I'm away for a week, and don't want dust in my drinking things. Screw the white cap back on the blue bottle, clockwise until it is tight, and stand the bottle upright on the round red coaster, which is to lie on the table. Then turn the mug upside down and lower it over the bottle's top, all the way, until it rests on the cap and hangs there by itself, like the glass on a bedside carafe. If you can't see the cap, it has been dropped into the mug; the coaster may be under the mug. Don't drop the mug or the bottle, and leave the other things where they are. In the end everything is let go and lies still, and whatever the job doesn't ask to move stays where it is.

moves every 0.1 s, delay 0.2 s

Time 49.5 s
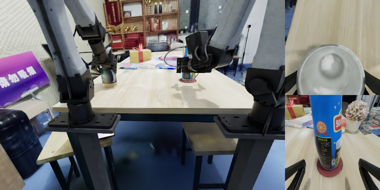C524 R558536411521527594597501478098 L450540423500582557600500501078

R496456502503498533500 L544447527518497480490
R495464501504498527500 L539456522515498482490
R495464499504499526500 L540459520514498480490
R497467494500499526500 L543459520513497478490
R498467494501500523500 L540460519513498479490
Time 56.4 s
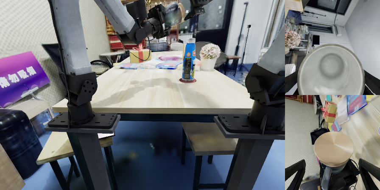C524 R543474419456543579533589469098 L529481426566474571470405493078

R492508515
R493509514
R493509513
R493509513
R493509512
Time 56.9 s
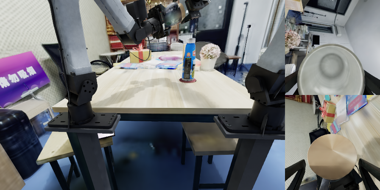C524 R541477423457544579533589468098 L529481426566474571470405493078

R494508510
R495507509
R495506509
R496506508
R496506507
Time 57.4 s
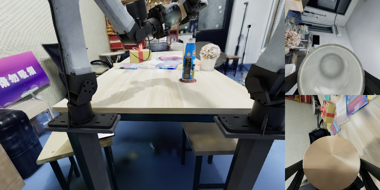C524 R540478425457544579533589468098 L529481426566474571470405493078

R496505506
R496506506
R496506506
R497506504
R499503502
hold
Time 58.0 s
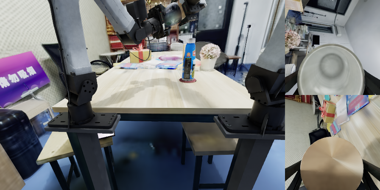C524 R539479427457545579533589468098 L529481426566474571470405493078

hold
hold
R499501501500500499460
R499501500500500499460
R500500500501500499460
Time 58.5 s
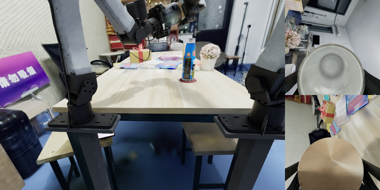C524 R539479427457545579533589467088 L529481426566474571470405493078

R500501500500500499460
R500501500500500499460
hold
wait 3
R500499501 L500502500499499501520
R500498501501500500490 L500503500499499501520
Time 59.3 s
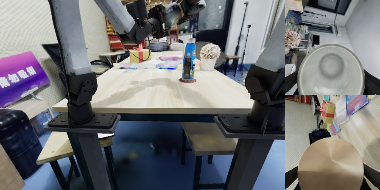C524 R539479427457545579533589467079 L529481426566474571470405493078

R500497501 L496505496499499501518
R501493499 L492510494
R501493499 L485513484499500503500
R503493500 L480516477500500505500
R508493501503501499490 L484517474502500510500
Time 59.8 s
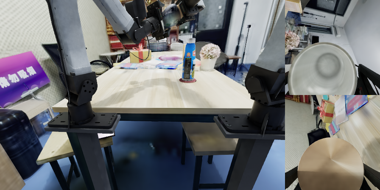C524 R537481427457546578534588467079 L527480425564473572469405492098

R512493503504502496490 L490518474504500514500
R516494504507501490490 L499516481507499520500
R518493504508500485490 L505514487510498524500
R520493503510498480490 L508513491512497526500
R521492503512496477490 L509511493513497527500
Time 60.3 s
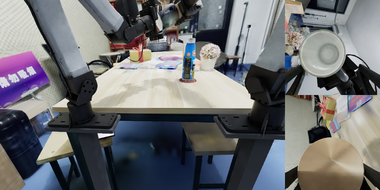C524 R536480427455545577537588470079 L522481415567476570478403487098

R521492503512495474490 L507507494515496527500
R516488501513492475490 L510508494515497528500
R512482499513491475490 L510512493514498529500
R513476499514491476490 L509513492514498529500
R515469497514492476490 L507512490515499529500
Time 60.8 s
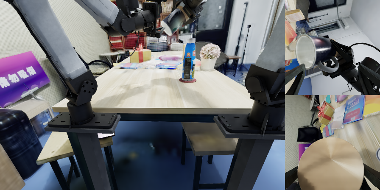C524 R542482427465550579563575480079 L523479411571483568506405470099

R517465496514493476490 L506512489515499528500
R518463494514493476490 L504513488515500528500
R519462494515494476490 L504514488515500528500
R518468493515493475490 L502514488516500528500
R517471493514493475490 L502514488516500528500
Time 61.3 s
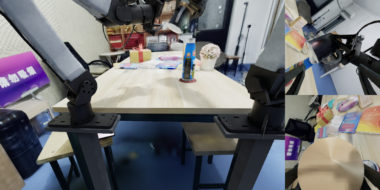C524 R548478427473552581585553494079 L524478405574492566533418454099

R517473491514493475490 L502514490516500528500
R517472490514493476490 L502514491516501528500
R517476490514493477490 L503514493516501529500
R516483490513493477490 L504513494515501529500
R512496491510494481490 L504512495515502527500
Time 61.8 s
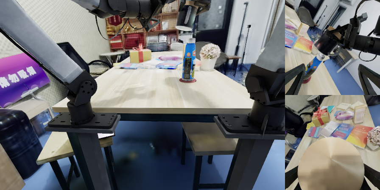C524 R553476427482550585597524506079 L523477399576500565552441439099

R509507491506496486490 L503512496514502525500
R507507492505497491490 L503514498511501522500
R506504492504498495490 L504515498510501521500
R504498492505499498490 L503515499508501519500
R504495491505499500490 L503516499507501518500
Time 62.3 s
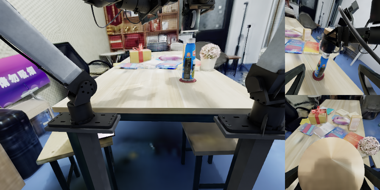C524 R557480427487548587599502513079 L522475395577508564562467429099

R503494491505499501490 L503515499506502517500
R502492492504499501490 L503515497507502518500
R502490493504499501490 L502515496508503520500
R502488493504499502490 L502515497507502518500
R502488493504499502490 L502514499506502516500
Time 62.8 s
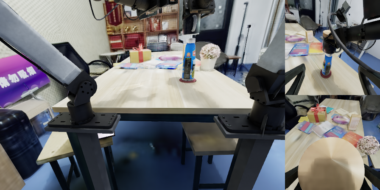C524 R557483427488548587599499514079 L522475393576513564565485425099

R502488493504499502490 L503516501503501512500
R502488493504499502490 L504518502501501510500
R500489494504499502490 L505519502499501509500
R499492496503499502490 L505519502498501508500
R498498498 L505519502497501507500
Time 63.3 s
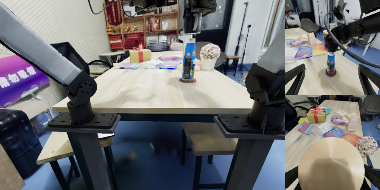C524 R558481426489545588599499513079 L521473392576514564564498424099

R498502500 L505519502497500507500
R498503500 L505517502498500506500
R499502500 L504513502498500504500
L502508502
L501506501
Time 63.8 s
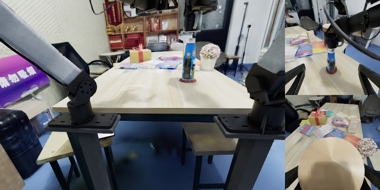C524 R558480425487544589599500514079 L522477392575518563564500423098

L500504501
L500503500
L500503500
L500503500
L500502500
L500503500
L500502500
L500502500
L500502500
L500502500
L500502500
L500502500
L500502500
L500502500
L500502500
R500503501 L500502500
R500506501 L500502500
R500514501
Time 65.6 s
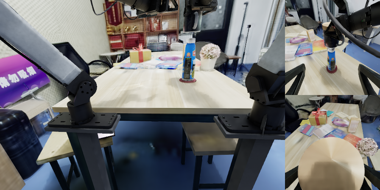C524 R558480425487544589599500514079 L522478393575520563564500423098

R500520501
R500526501
R500529500
R501531500
R501533499
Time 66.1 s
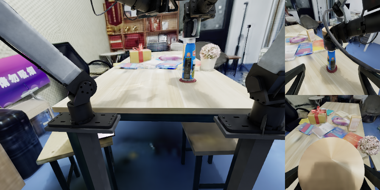C524 R558488426487543589599500514079 L522478393575520563564500423098

R501532498
R500529498
R500522498
R499517499
R499516500
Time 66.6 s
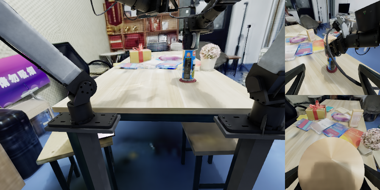C524 R558501426487543589599500514079 L522478393575520563564500423098

R499515501
R499516501
R499513501
R499514501
R499515501
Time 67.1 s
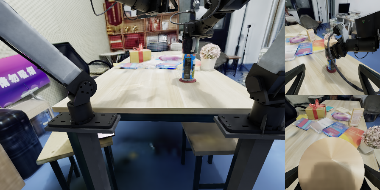C524 R558505425487542590599500514079 L522478393575520563564500423098

R499516502
R499516502497500499490
R499516502497500499490
R499513502497500499490
R499511502497500499490
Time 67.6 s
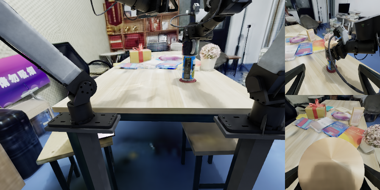C524 R558507425487541590599500514079 L522478393575520563564500423098

R499510502497500499490
R499510502
R499510502
R499508501
R499504500
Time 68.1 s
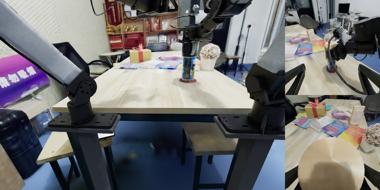C524 R558509425487543590599500514079 L522478393575520563564500423098

R499502500
hold
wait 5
R500503500499500500521
R501504499498500500521
R501501494498500500518
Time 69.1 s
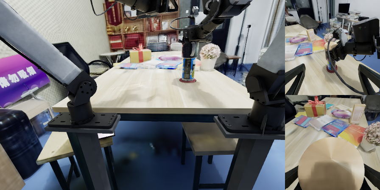C524 R558509426487543589599500514080 L522478393575520563564500423098

R502498488
R503489476
R504481469
R504481469
R504491473
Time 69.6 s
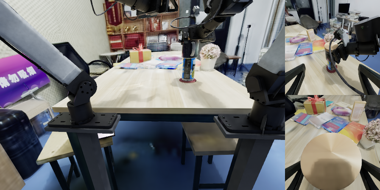C524 R559508422487545588599500514098 L522478393575520563564500423098

R504500476
R503503478
R502502481
R502503484
R502505486
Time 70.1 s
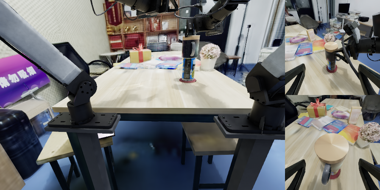C524 R560501413487543589599500514098 L522478393575520563564500423098

R501507488
R501507488
R502507487
R502507487
R501507489
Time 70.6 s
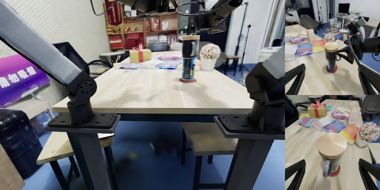C524 R561499410487543589599500514098 L522478393575520563564500423098

R501508492
R501510494
R501510494
R500510494
R500510494
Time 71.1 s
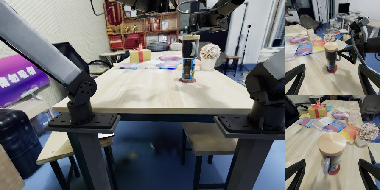C524 R561498408487542590599500514098 L522478393575520563564500423098

R500508496
R500504498
R500502499
hold
hold
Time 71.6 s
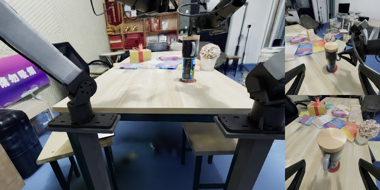C524 R561501407487544589599500514098 L522478393575520563564500423098

hold
hold
hold
hold
hold
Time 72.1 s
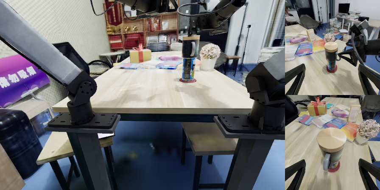C524 R561501407487545589599500514098 L522478393575520563564500423098

hold
hold
hold
hold
hold
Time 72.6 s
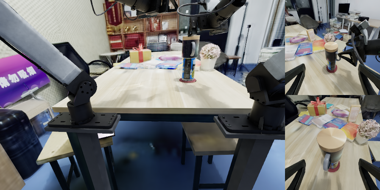C524 R561501407487545589599500514098 L522478393575520563564500423098

done
